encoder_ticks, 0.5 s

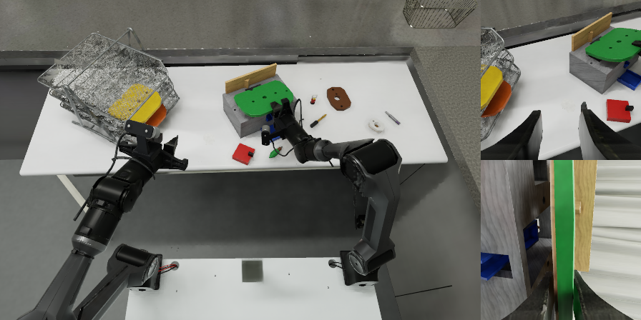R joints 26 114 -54 5 -45 -93, 480 -88 130, 91 35 -21, 19 9 98, 12. L joints -18 45 -41 0 29 0, 252 206 292, 84 -27 -46, -32 -95 -3, 32. Camera -141 47 895, 49 -2 -87, -3 -100 1
2339,3349,1435,2103,1541,987,12,1840,2555,1583,2051,2378,2049,32

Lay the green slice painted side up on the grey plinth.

2331,3364,1438,2088,1522,997,7,1840,2555,1583,2051,2378,2049,34
